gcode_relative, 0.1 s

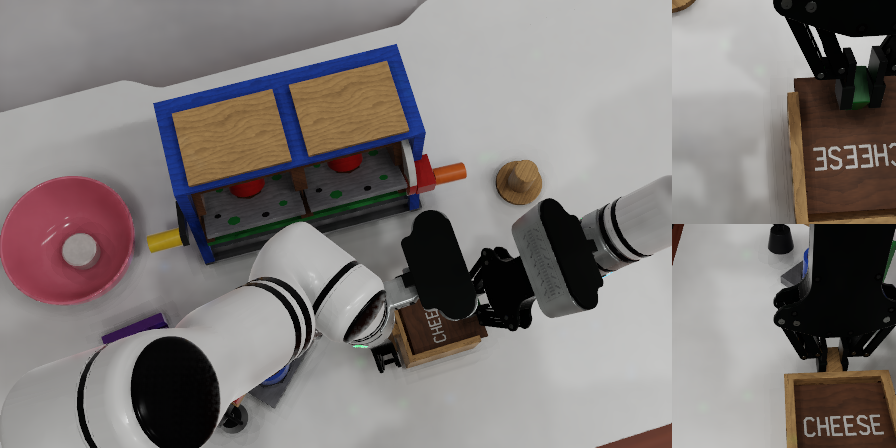R 303 -126 69, 1 58 -81, 100 -1 0, 11. L 305 -31 43, 0 -19 -98, -100 1 0, 12. Camera 179 64 947, 28 -9 -96, -30 -95 0

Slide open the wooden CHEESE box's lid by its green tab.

T1 G91 G1 X-0.4 Y-13.7 Z-1.2 A-0.5 B0.0 C0.1 S0.0
T2 G91 G1 X-0.4 Y2.2 Z-0.9 A0.3 B0.0 C-0.1 S0.0
